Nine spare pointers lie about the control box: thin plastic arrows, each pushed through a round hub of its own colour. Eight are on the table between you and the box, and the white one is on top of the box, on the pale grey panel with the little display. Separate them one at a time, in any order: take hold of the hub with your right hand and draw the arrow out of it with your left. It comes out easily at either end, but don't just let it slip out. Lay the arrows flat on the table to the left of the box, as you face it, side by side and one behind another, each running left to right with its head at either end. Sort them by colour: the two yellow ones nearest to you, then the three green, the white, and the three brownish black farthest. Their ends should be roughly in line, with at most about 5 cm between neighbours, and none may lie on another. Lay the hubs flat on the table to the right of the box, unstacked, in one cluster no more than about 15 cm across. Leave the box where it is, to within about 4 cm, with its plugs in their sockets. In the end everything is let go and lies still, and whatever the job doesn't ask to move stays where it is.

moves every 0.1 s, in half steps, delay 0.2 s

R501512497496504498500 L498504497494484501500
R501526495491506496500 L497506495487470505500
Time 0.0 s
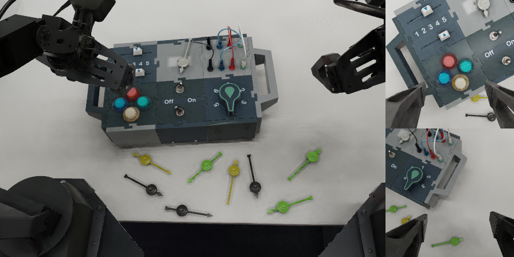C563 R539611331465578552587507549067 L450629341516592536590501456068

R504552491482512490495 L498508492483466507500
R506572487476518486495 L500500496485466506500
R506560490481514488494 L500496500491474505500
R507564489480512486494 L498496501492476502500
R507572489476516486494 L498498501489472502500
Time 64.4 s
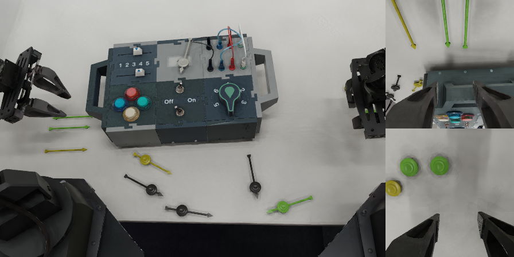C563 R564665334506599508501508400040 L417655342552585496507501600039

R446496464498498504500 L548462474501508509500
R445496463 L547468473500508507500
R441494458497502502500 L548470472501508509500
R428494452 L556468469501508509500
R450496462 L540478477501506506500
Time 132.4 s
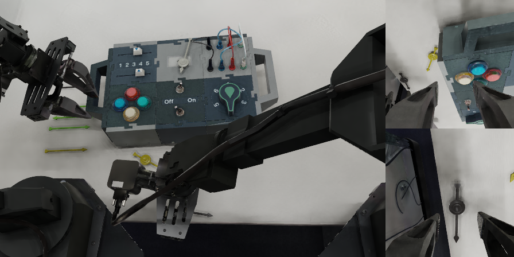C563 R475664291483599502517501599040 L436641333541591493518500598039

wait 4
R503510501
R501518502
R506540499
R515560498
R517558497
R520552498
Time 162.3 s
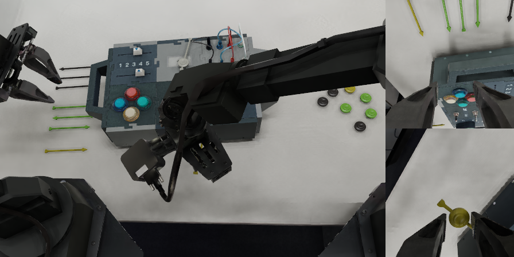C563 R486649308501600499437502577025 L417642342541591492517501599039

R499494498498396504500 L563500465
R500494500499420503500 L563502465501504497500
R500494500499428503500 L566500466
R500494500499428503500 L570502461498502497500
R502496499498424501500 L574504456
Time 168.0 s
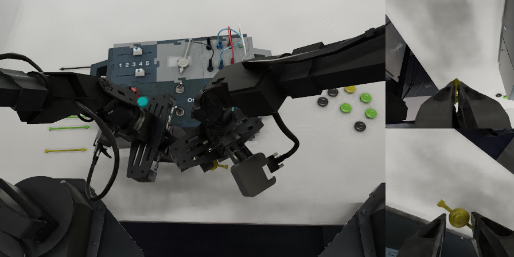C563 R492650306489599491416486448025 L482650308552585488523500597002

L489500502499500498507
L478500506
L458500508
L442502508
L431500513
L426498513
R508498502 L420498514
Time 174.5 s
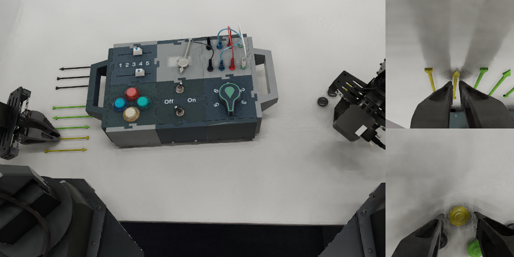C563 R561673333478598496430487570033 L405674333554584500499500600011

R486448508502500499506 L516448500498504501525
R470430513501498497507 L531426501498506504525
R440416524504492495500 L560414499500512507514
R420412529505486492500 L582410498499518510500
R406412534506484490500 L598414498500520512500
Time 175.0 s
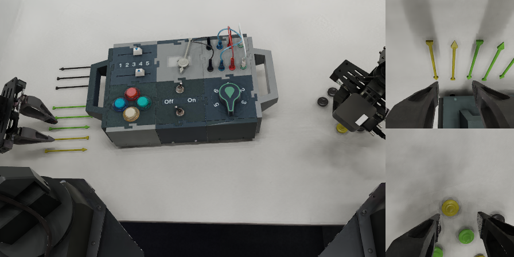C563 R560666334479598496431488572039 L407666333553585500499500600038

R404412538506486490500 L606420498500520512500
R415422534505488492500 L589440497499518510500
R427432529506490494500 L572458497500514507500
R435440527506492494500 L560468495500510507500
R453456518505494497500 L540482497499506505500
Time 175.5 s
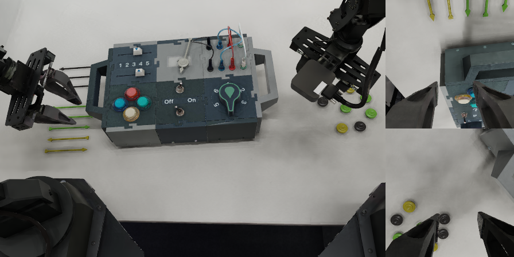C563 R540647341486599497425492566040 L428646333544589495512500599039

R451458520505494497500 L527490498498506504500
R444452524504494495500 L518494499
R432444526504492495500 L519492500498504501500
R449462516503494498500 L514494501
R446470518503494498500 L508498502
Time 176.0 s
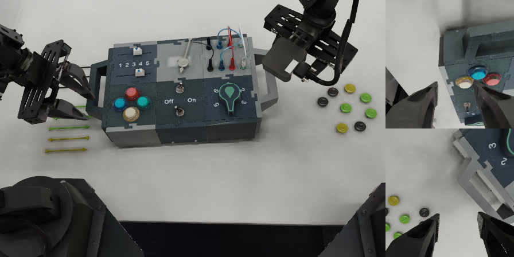C563 R529638346490600498423493563040 L435642333541591494516499599039

R435470524504494495500 L504500502
R421466528504494495500 L502502503
R441474518503494498500 L504502502
R439482519503494498500
R430486527505494497500
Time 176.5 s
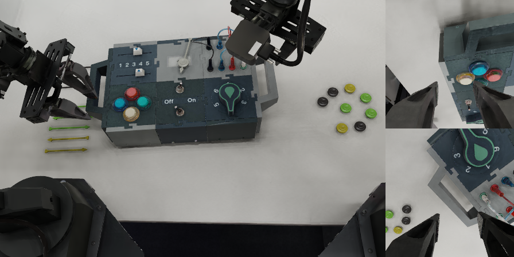C563 R517631350494600499420496560040 L436642333541591493517499598039

R414486527505494497500
R436488517503494498500 L499500505
R437490519505494497500
R427492527505496497500
R416494526505494497500
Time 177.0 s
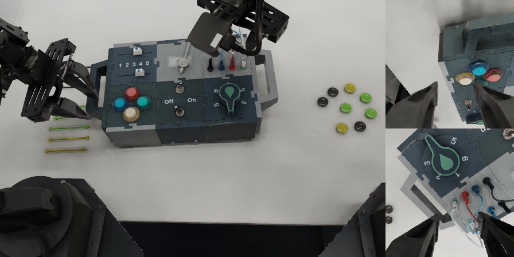C563 R505630355498600501418498558040 L436642333541591493518500598039

R435492515504494500500
R436490517504494500500
R430492523506494499500
R425492523505496497500
R435490515504496500500
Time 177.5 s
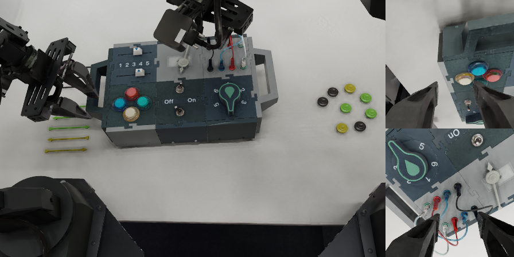C563 R492631361501600502417500555040 L436642333541591492518500598039

R447492513504496500500
R456494512505496501500
R458496508505496501500
R464494505
R467490503
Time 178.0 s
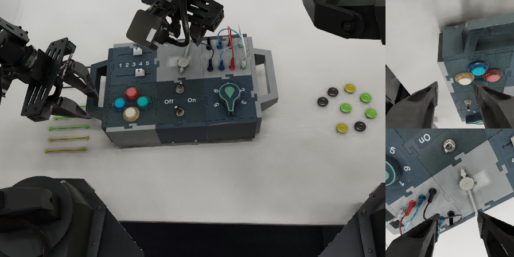C563 R482634365504600504415502553040 L436642333541591492518500598039

R473490502
R479490501504498502500
R485492497
R485496497
R485498497504498502500
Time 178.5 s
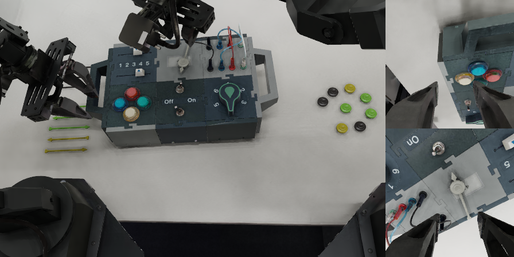C563 R479636366505600504415502553040 L436642333541591492518500598039

R486496496
R488490495
R485486495505498504500
R486486496
R487484494
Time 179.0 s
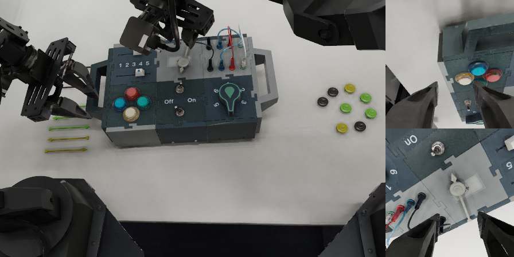C563 R479638366506600505415503553040 L436642333541591492518500598039

R489484493
R490486494
R494486497
R496486500
R499488503
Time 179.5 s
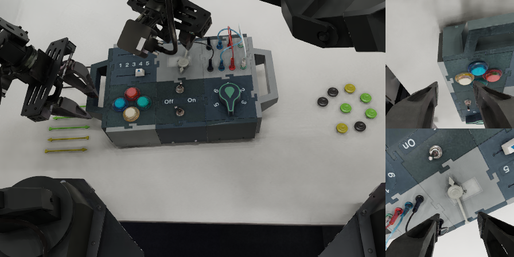C563 R478638365505600506415502552040 L436642333541591492518500598039

R501494502
hold
hold
hold
hold
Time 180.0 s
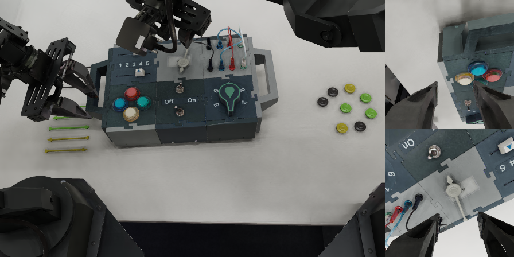C563 R477636365504600506414501552040 L436642333541591492518500598039

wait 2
R503510501
R501518502500502500500
R503532501
R503546501
R505556501
R507564500
R511570498
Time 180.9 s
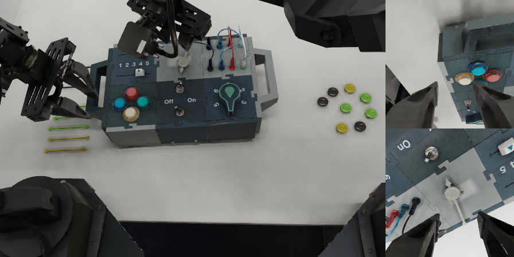C563 R477639365503600508415499552040 L436642333541591492518500598039

R512568500
R512560497
R515552498
R513542499
R511538498495502496500
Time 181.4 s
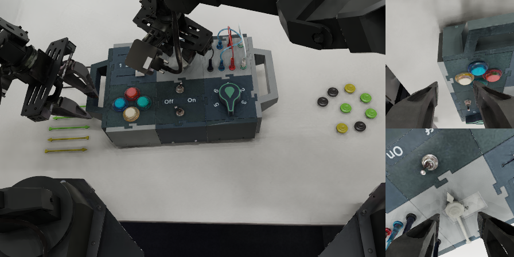C563 R477648365503600508414498552040 L436642333541591492518500598039

R510534501495502496500
R510530501
R508524502498502497495
R508522502498502497495
R508520502496502498494
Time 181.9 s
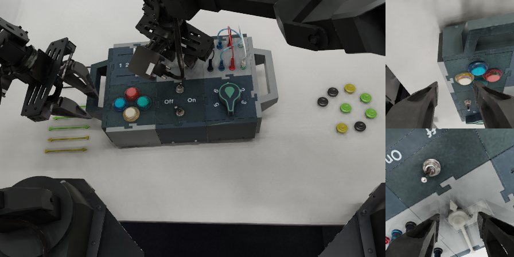C563 R478652364503600507414499552040 L436642333541591492518500598039

R507520500496502498494
R510520501496502498494
R507516500499502498494
R505510501499502498494
R505508501499502498494
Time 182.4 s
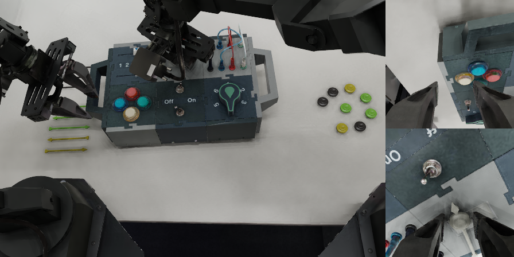C563 R478654364504600506415500552030 L436642333541591492518500598039

R504506500499500498494
R507508500499500498494
R506508499499500498495
R505506501499500498495
R503492501499492498507
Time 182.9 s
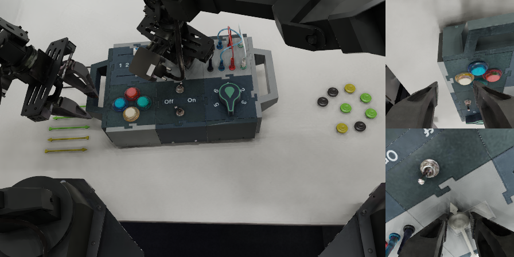C563 R478654365503600507415499552023 L436642333541591492518500598039

R500476504499486498500
R500456500499472498500
R494436497503464501500
R495432475505458504500
R494432455506454506500
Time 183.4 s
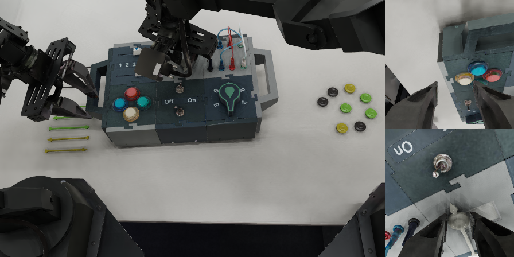C563 R480652364506600505410504542023 L436642333541591492518500598039

R499446436506452506500
R497456425505452504500
R500464421505452504500
R504468424505452504500
R504474424505452504500
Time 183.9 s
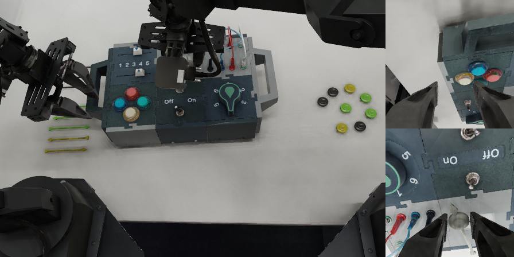C563 R482644354503600507401502511023 L436642333541591492518500598039

R506480424505452504500
R507486422503452505500
R507490422503452505500
R507500422502452503500
R507504422502452503500
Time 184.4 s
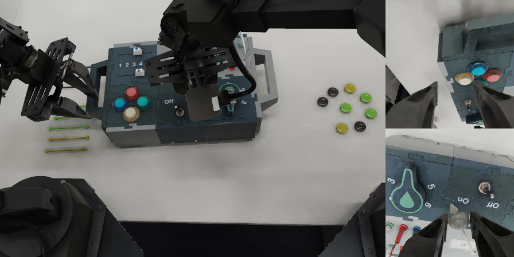C563 R486641339499600509403501476023 L436642333541591492518500598039

R506510424502452503500 L510502494
R506514424502452503500 L518502487
R509518425502452503500 L541506471499502498500
R510520427502452503500 L560508456497504495500
R505512449502468503500 L548506463
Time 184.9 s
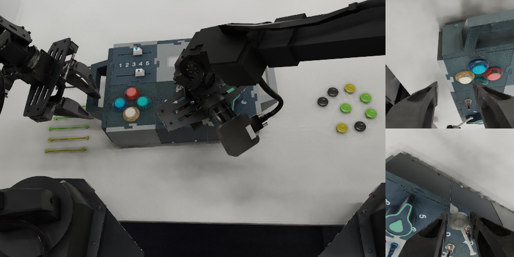C563 R489644324494599508418500443023 L438642332541591493518500598039

R504510456502474503500 L549508462
R504512456501470502500 L558510457498500497500
R505514449501468502500 L567512449497504495500
R503512454501472502500 L571512447497504495500
R503510461501478502500 L569512448497504495500
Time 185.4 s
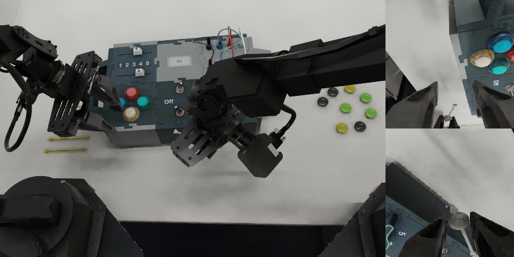C563 R491647315491599507432499427023 L449643326543590492520500598039

R502506471501482502500 L564512451497504495500
R501504478501486502500 L544510465
R498500485501490502500 L536512470
R498500489 L531512475496500498500
R498500492 L530512476
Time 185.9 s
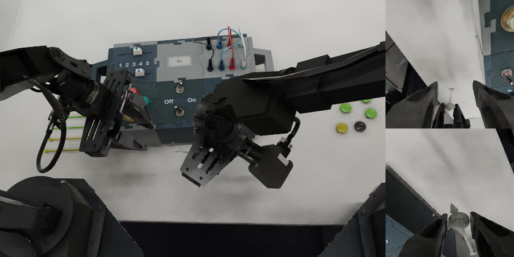C563 R492650309489599506443499418023 L463644317546588490524499597039

R498498492 L524512477
R497498490 L518510480
R498498492 L514512480
R500500496 L507510484
L505510485496500500500
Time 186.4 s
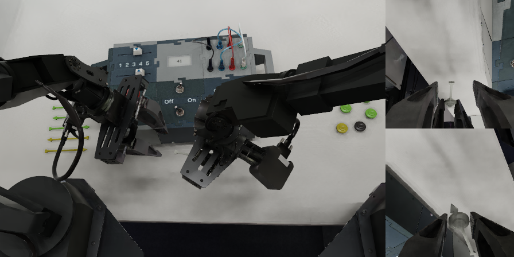C563 R492649308488599506445499417023 L470645314547588490524498597039

L507510484
L509512483
L509512483
L505510485
L499510487
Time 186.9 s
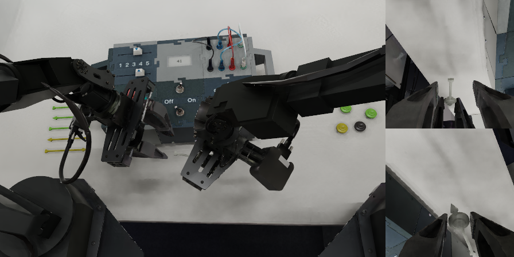C563 R492649307488599506445499416023 L473646313548587490525498597039

L497510488
L496510489
L494510490
L496508489
L496506493
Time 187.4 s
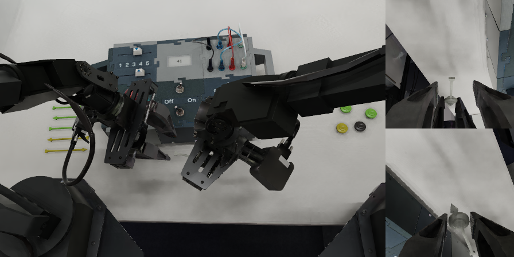C563 R492650307488599506445499416023 L474646313548587490525498597039

L497504495
hold
hold
hold
hold
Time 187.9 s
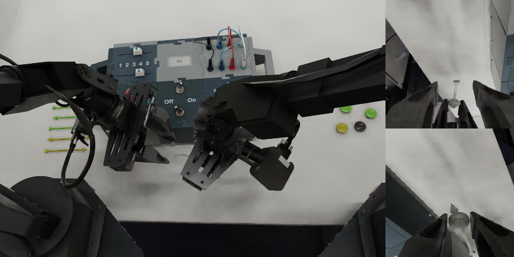C563 R492650307488599506445499416023 L473647312547588488524500597039

hold
L507504500499500498495
L513510499499502498495
L530514496502504499494
L544516492502504499494
L543508493502504499494
L537500499503502498494
L524496505503502498494
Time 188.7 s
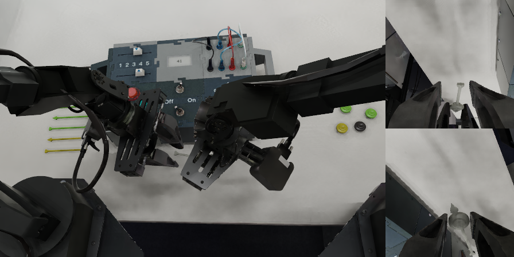C563 R492650307488599506445499416023 L478650310547587487525501597030

L515494505502500499494
L509494507502500499494
L507494508502500499494
L507494508502502499494
L507494508503502498494
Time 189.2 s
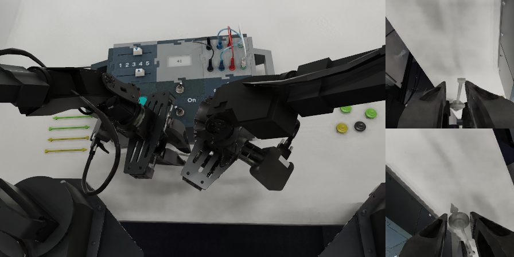C563 R492650307488599506445499416023 L480651309547587487525501597020

L505496504502502499494
L504498502502500499494
L503498501502500499495
L500498500500500500495
L500500500500500500495
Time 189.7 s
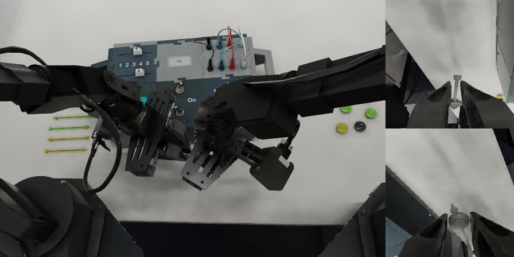C563 R492650307488599506445499416023 L481650310547587487525500597009

hold
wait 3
L489500504500500500507
L476500507
L459502510
L444504512
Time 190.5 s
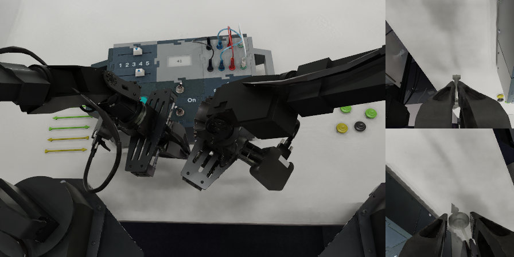C563 R492649307488599506445499416023 L481650310547587487526500597002

L431504517
L424502524
R505498501 L423496534
R513494502 L425492537
R519492505 L430488546
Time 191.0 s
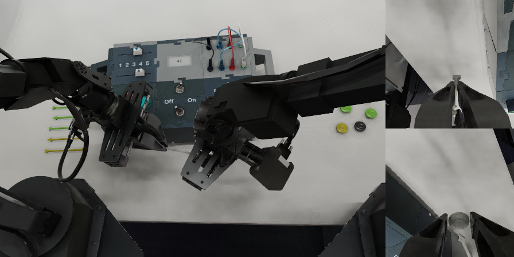C563 R492649307488599506446499416023 L468650315547587488526500597002

R516496504 L454494532
R531492510499508498500 L456492535
R545488513499516498500 L450490541498500501500
R557484518499520498500 L436486554500494500500
R545490513499516498500 L453490539
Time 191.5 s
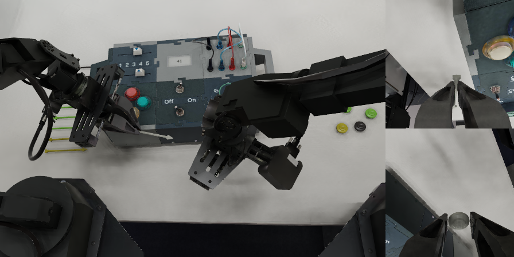C563 R496648307488599506445499416023 L456648324547587487526500597002

R552488513499518498500 L452492537498496501500
R565484515499524498500 L446492543499496503500
R577480520499530498500 L435492552501492502500
R558488515501522497500 L451494536501494502500
R559490514499522498500 L450496534500494500500
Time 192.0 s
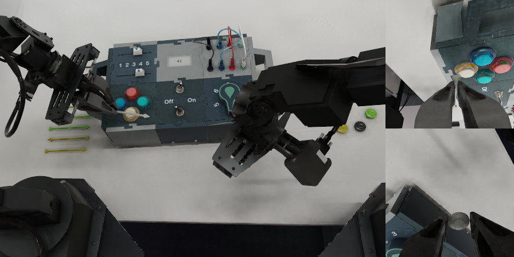C563 R507644310489599507434498425023 L445645334547588489522500598002

R569490515498526497500 L442496539499494503500
R579488521498530497500 L429496549499492503500
R559494517498522497500 L447496536501494502500
R558504519498522497500 L448498533501494502500
R564514525498526497500 L441500537501494502500
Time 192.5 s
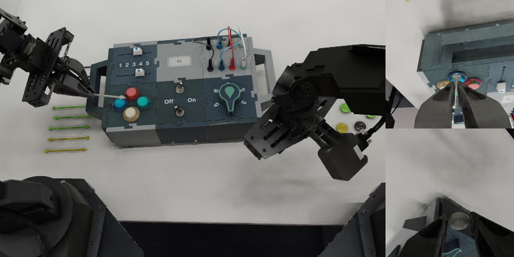C563 R519641313491599509423499436023 L434645342546588491517501599002

R573518534496530498500 L429500544501492502500
R554516524498520497500 L444498531501494502500
R548528527498522497500 L446500530501494502500
R545540534497524499500 L438504537501494502500
R558552543496530498500 L427506545501492502500
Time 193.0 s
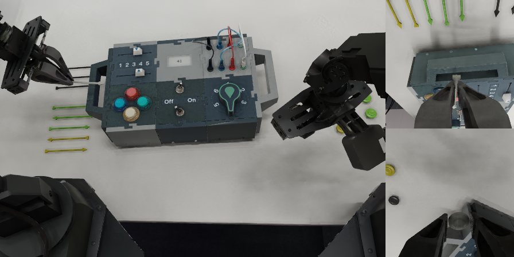C563 R532642319494599509413499451023 L422645350545589494511501599002

R541538529496520498500 L448502530
R537540527496520498500 L458516523501496502500
R538550533496522498500 L460530523501496502500
R550558542496530498500 L453540527502494503500
R551562544496532498500 L461554521502492503500
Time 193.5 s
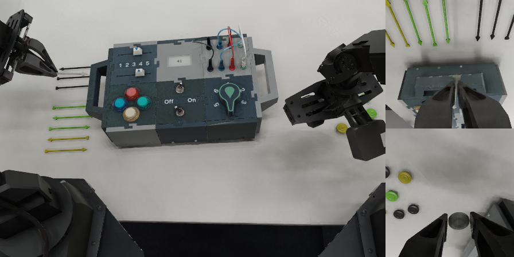C563 R541650327496599509406499467023 L411647357545589496507501600002

R546560547497530499500 L471568515502492503500
R542558547500530500500 L480570509502492503500
R530540531500520500500 L485546506502494503500
R520536523500516500500 L490540503501494502500
R515538517499512498500 L495540499
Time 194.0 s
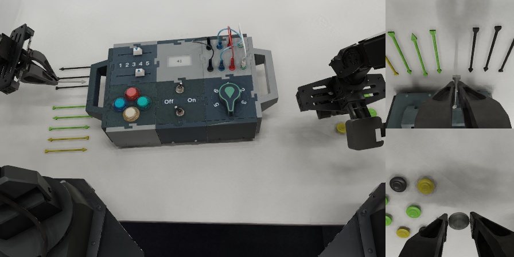C563 R550662336498600508401499487023 L406661361543590498502501600002

R515538517499512498500 L495540499501496502500
R514534512500510500500 L496532498
R512528509500510500500 L497526495
R510522508500508500500 L499522494500496500500
R507514508500506500500 L499514494
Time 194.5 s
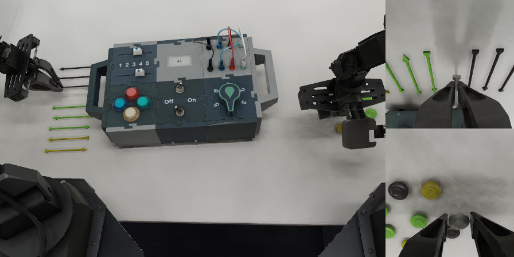C563 R553669338499600508400500494023 L405669362542591499500501600002

R508514505 L499510494
R506516503 L500510493
R504516502 L498512492
R504516500 L498512492
R504516502 L499512491
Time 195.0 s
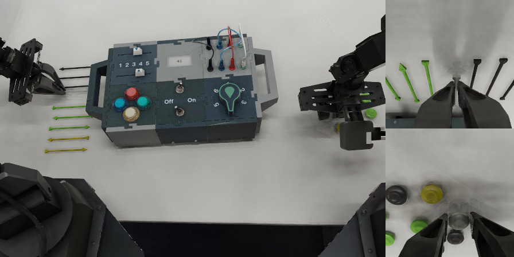C563 R553672339499600508400500496023 L405673362542591500499501600002

R504510502 L499506494
R504506502 L499502494
R504504500 L499500494
R505504501 L499498494
R505504501 L499498494
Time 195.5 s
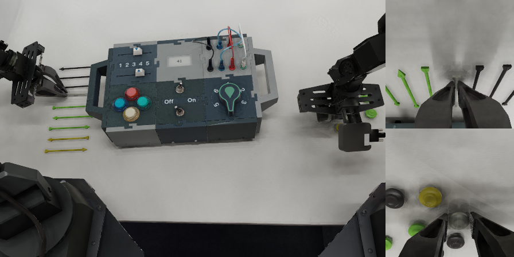C563 R553674339499600508400500496023 L405675362542591500499501600002

R503504501 L497498495
L496498498
hold
hold
hold
L498496501
